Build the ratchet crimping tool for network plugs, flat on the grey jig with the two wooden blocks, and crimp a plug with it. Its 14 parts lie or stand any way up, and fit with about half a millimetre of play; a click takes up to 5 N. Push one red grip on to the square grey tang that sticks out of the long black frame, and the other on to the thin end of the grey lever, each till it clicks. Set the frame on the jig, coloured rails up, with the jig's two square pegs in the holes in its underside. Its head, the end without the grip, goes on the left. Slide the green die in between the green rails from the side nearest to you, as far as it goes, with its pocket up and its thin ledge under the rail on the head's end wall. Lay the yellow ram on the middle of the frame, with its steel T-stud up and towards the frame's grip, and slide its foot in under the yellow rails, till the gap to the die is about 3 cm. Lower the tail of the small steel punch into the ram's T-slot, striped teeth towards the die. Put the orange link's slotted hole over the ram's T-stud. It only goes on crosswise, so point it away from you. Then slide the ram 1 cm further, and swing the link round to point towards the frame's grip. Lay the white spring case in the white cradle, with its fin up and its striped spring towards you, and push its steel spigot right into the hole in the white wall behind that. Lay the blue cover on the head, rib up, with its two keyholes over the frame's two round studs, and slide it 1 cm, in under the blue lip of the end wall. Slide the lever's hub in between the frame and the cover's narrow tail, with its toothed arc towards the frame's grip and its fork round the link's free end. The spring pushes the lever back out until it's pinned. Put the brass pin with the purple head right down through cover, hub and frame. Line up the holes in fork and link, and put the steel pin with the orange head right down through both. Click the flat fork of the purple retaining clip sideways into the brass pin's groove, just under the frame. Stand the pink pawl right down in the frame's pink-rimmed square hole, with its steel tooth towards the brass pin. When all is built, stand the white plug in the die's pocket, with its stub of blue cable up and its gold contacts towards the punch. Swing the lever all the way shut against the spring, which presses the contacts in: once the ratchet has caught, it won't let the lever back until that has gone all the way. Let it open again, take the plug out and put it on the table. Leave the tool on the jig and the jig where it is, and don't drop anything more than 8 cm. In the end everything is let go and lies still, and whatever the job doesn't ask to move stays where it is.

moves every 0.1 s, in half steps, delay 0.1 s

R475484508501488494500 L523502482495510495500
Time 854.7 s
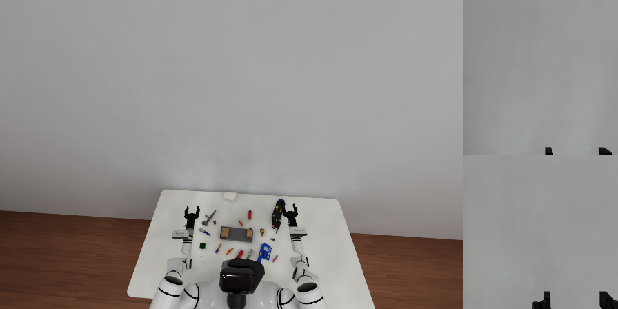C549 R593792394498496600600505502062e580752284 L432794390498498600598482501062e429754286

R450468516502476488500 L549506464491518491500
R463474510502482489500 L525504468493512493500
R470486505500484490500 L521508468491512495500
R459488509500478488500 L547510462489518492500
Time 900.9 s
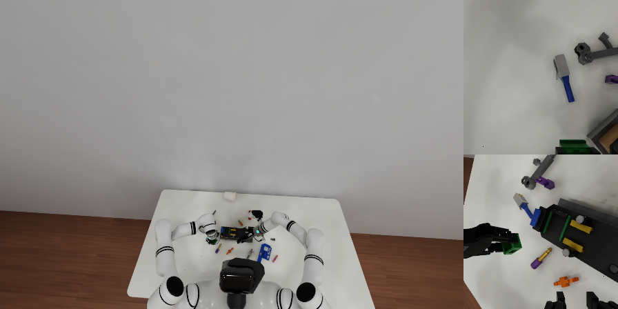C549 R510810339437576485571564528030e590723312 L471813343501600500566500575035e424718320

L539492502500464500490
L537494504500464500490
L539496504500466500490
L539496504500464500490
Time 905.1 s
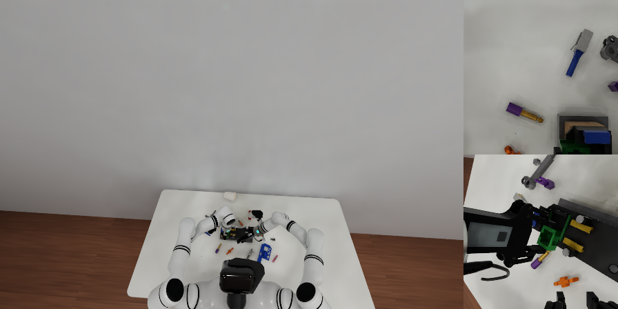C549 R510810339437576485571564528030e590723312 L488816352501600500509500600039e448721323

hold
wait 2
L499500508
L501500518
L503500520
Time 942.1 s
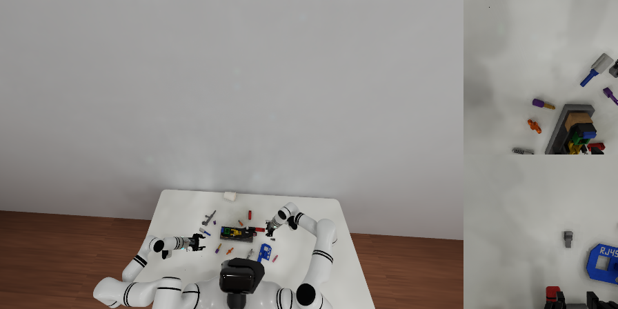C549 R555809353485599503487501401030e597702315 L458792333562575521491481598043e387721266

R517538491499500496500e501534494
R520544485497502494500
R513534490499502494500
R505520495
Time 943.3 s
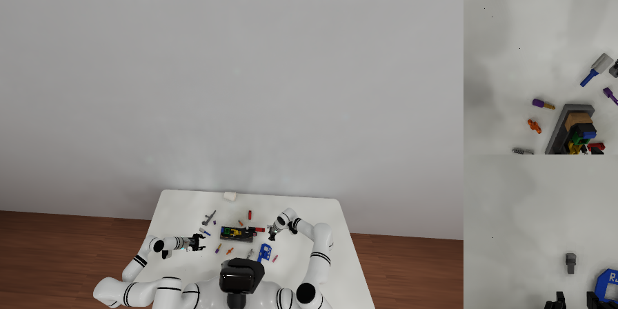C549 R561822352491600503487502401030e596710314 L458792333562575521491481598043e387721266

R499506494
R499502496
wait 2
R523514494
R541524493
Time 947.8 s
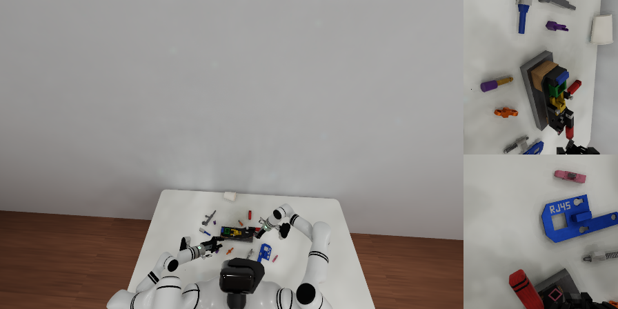C549 R535808348469595495443477421015e593710316 L486790333573558537528427562033e397736255

R439470496489518510490e481506507 L533498503523510502500
R437466496487522510490 L537498502523510502500
R442470493489516508490 L533498501520508501500
R444472495489516508490 L533498501522508501500
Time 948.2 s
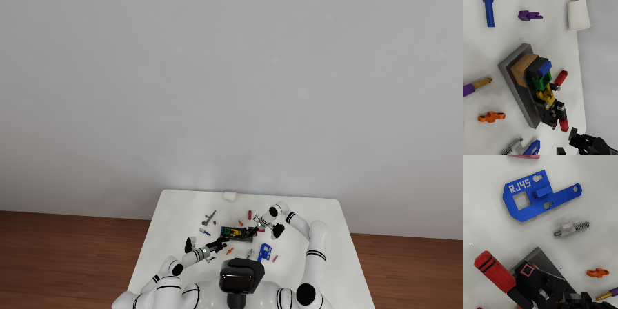C549 R523802348462592493434468432015e589710317 L493790333574553540533418547033e400740254

R445472497489516508490 L531498501523508502500
R451476496491514507490 L529498502519508503500
R467484497495508505490 L518498501512504502500
R473486498494506503490 L516498501510504500500
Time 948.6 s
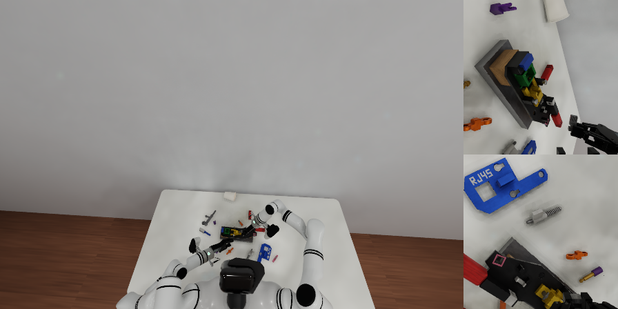C549 R515798347457590491429460441015e586709319 L498789333575550543537414534033e402742254

R473486498494506503490 L518498501512504500500
R475486498497506505490 L518500501512504502500
R479490497496504503490 L514498502509504503500
R482490499496504503490 L512500500506502501500
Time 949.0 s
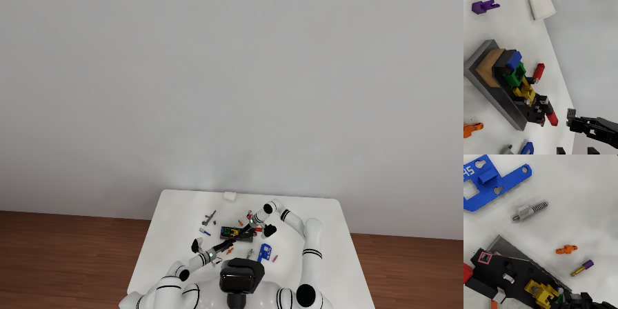C549 R511796347455589490427457446015e585709319 L501789333576547545539412526033e403743254

R488494498 L508500501
R494498499 L510500500506502501500
L512500500508504501500
L514500500510504500500
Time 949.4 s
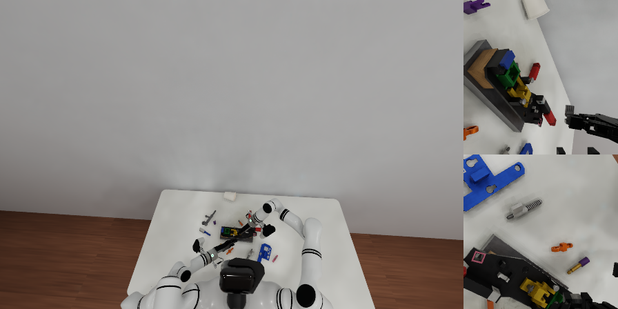C549 R509795347454588490427456448015e584709320 L503789333577545545540411521033e404744254

R498498498 L508500501508502501500
R498498498 L504500501
hold
hold
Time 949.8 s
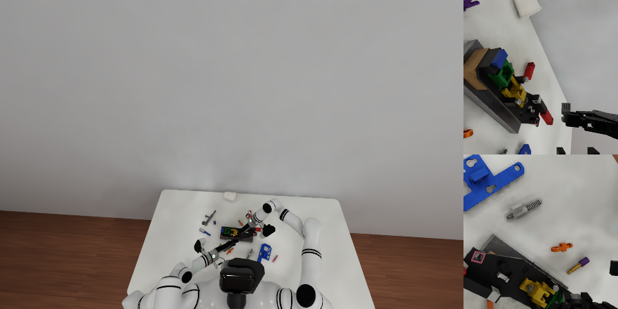C549 R509795347454588490427456448015e584709320 L504789333577544546540410518033e404744256

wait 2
L493504530
L485506557
L486500551
L492500542
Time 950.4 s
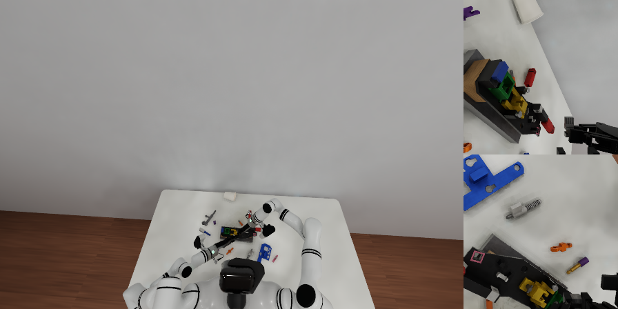C549 R509795347454588490427456447015e584709320 L502790341577544546541410518033e402743264

L494504541500502500500
L494504541
L495500529
L505504517
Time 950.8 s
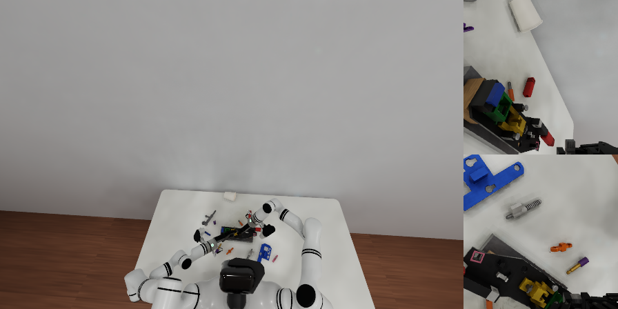C549 R509795347454588490427456447015e584709320 L501791348577544546541410518033e400740274

L512508512
L516508510
L511502508
L511502506
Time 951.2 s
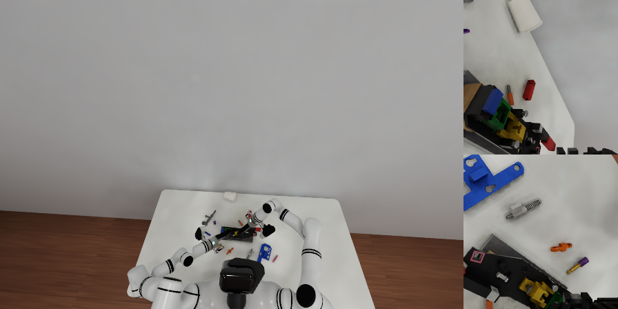C549 R509795347454588490427456447015e584709320 L503792350577544546541410518033e401741277

L511504506
L513506506
L511504504
L507502503500502500491
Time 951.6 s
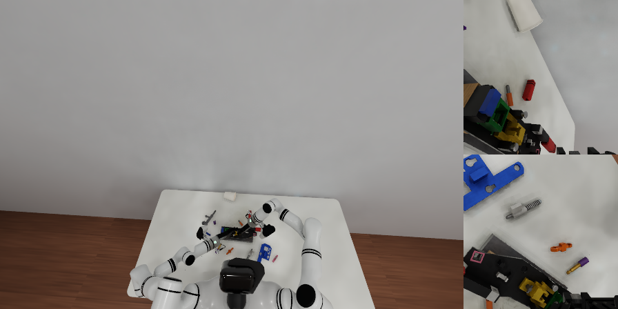C549 R509795347454588490427456447015e584709320 L505793351577544546541410518033e403742277

L504500501500500500491
L500500502500500502488e505506495
L504500497500500500493
L502500500500500500494
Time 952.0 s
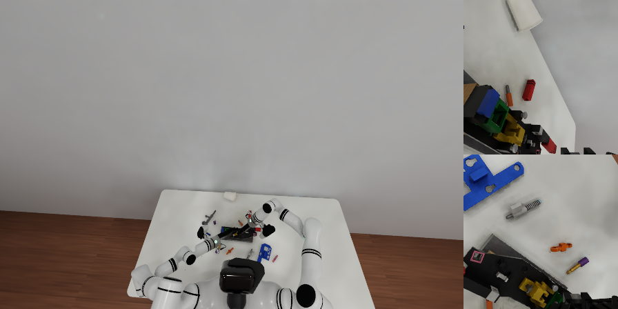C549 R509795347454588490427456447015e584709320 L505794352577545546541411518019e404743278

hold
L500500500500500500482
L500500500500500500483
L500500500500500500488
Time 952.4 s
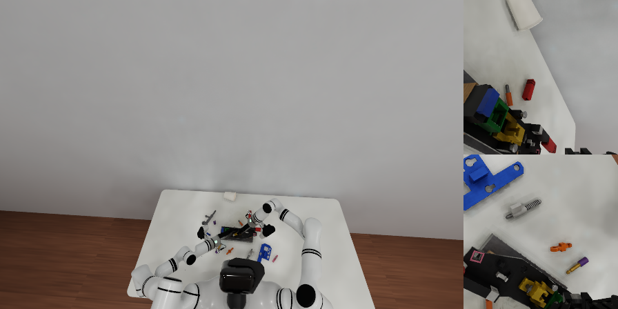C549 R509795347454588490427456447015e584709320 L506794352577545546541411518012e404743278

L500500500500500500488
L500500500500500500488
hold
R500500500500500500514
R500500500500500500510
R500500500500500500509
hold
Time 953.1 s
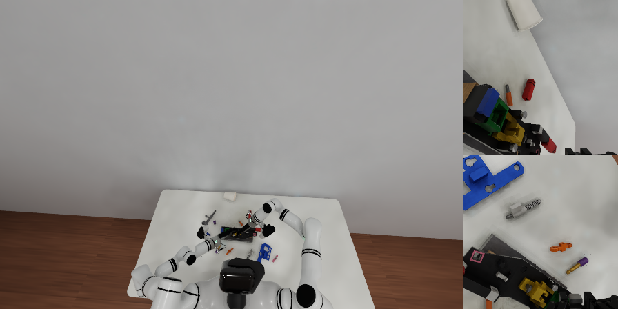C549 R509795347454588490427456447024e584708320 L506794352577545546541411518012e404743278

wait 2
R504492501
R509482503
R515468504
R519462505
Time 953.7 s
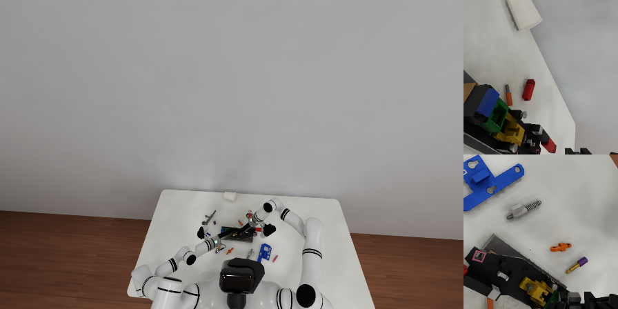C549 R511792347454588489427456447024e585707320 L506794352577545546541411518012e404743278

R524458508
R524456508
R515472506
R505490503
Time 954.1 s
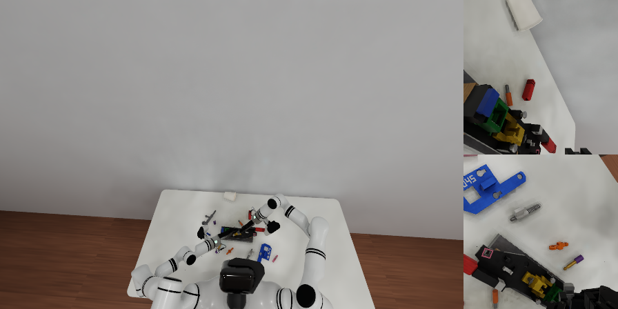C549 R515784348454588490427456447024e588703319 L506794352577545546541411518012e404744277

hold
hold
R501504508502510510500 L496504503486496504490
R501510516501520518500 L495510505473490508490
R509516521499528522500 L499514496465488510490
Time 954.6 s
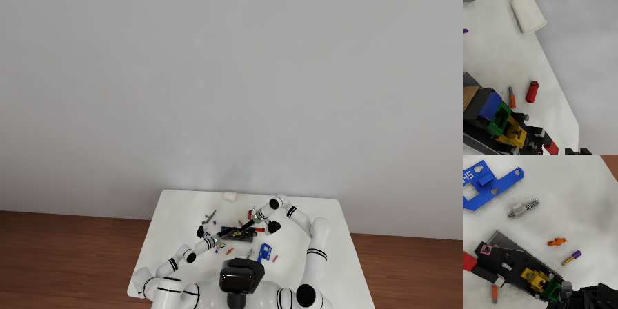C549 R514785350448585493427452451024e592705317 L504794353574551544543414527012e408746276

R505516521500528524500 L501516496465488512490
R507516521498528525500 L500510502468486513490
R507516519498528527500 L500508502468486513490
R505518519496526527500 L501506504470486513490
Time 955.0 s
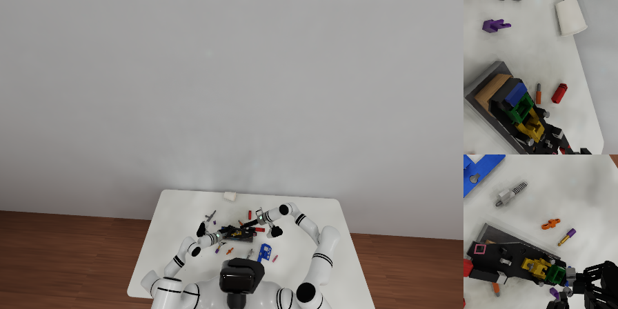C549 R515787355434575505429439464024e600713310 L502798353564568537545429553012e417752278

R505520517494526527500 L499506504472484513490
R505518519495526529500 L499508504472484515490
R505518517495524529500 L499510504472482517490
R505520519492524528500 L499508506472482517490e535474578
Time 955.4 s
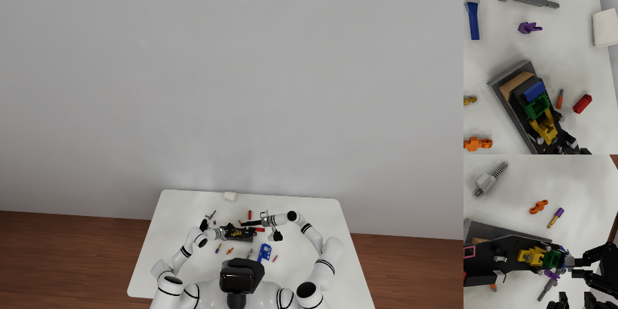C549 R516789359422561515438425476024e603724301 L501800354551581529543447573012e425751290

R503518518491524530500 L501506504474482516490e533466578
R502516514492520528500 L495506507477480518490
R502516510492516524500 L495506507475480518490
R499512508493512519500 L499508504475480518490
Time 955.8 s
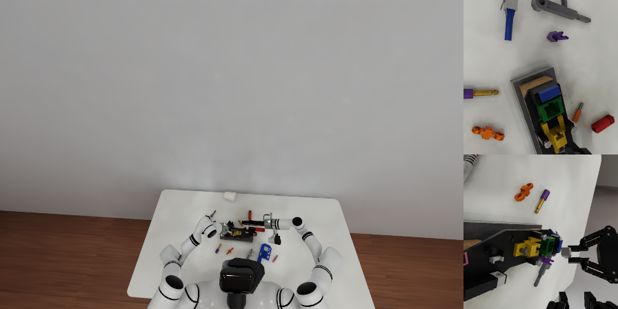C549 R516792363415546524450414487024e601733296 L499802356537591519535468588012e433745304

R499512506495510517500 L500506502477478520490
R498508502495506509500 L500508500479478520490e551452553
R500504498 L499508504479478520490e551446551
L495504509483480519490
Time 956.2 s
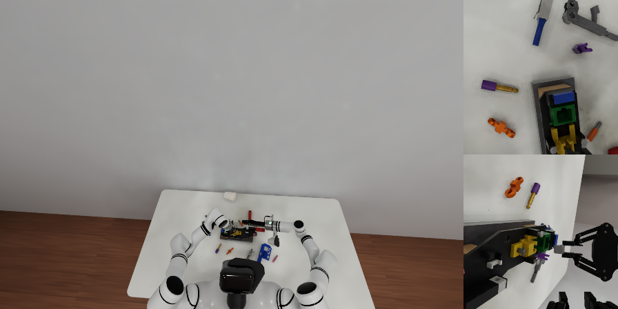C549 R516793364413541526456411491024e598737294 L498805356521597508521487597012e444737313

L497502505485480519490
R502504502 L502504498486484516490
R502504502 L504504499490488514490
L506508499495494507490
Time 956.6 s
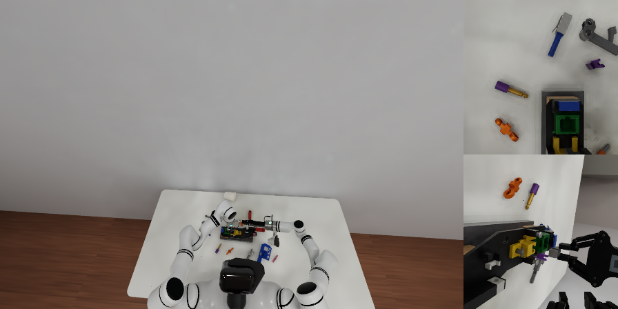C549 R516793364413541527456411491024e598737294 L496806357508600501509498600012e453730318

L506512497e501488508
L501516496e493492505
L498512502
L498512502
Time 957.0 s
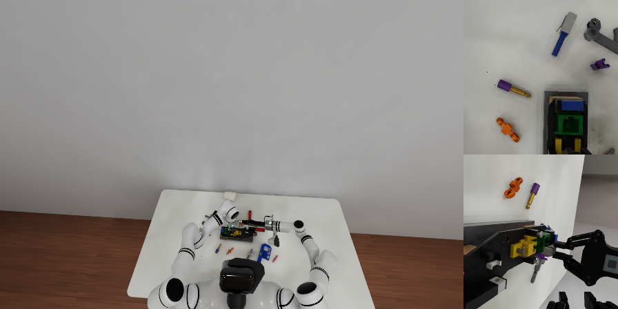C549 R516793364413541527456411491024e598737294 L497809357508600501509499600012e455727319

L500514498
L499510496
L499506496
hold
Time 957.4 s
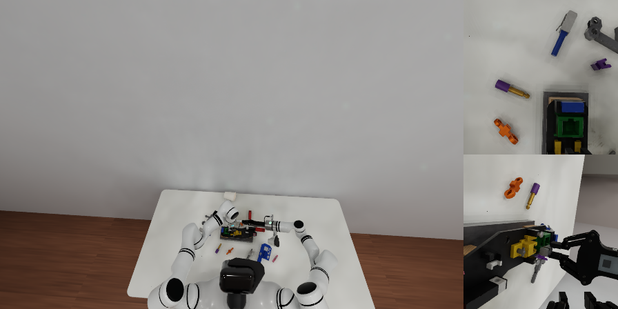C549 R516793364413541527456411491024e598737294 L497810357508600501509499600012e456728319

hold
L500506498
L500512498
L498514498
L497514496500498502490
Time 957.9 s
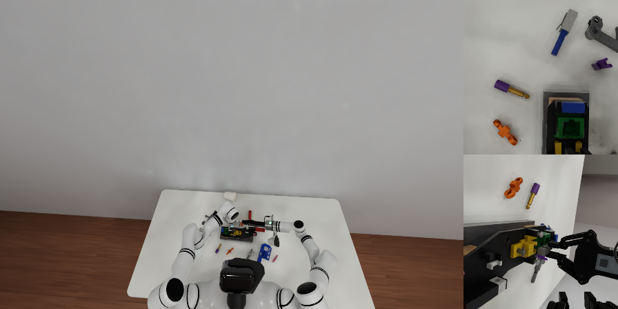C549 R516793364413541527456411492024e598737294 L497812357508600501509499600012e456728319

L500514498
L502514498e501492504
L502508498e497492507
hold
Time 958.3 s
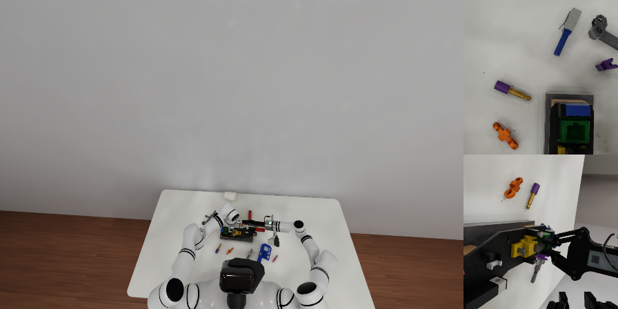C549 R516793364413541527456411491024e598737294 L496814357507600501508499600012e456728319

hold
hold
L500504500
L500508500
L500512500
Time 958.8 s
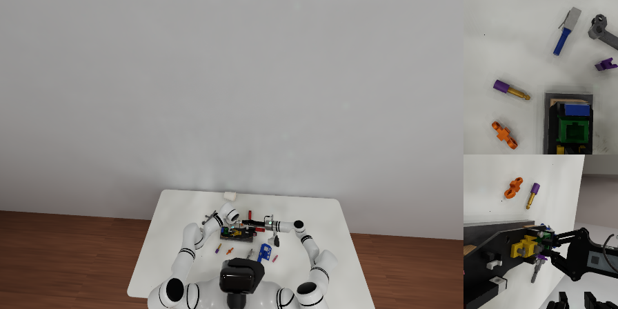C549 R516793364413541527456411491024e598737294 L496815357507600501508498600012e456728319

L500512498
L498512498
L498512498
L498508498e497494505
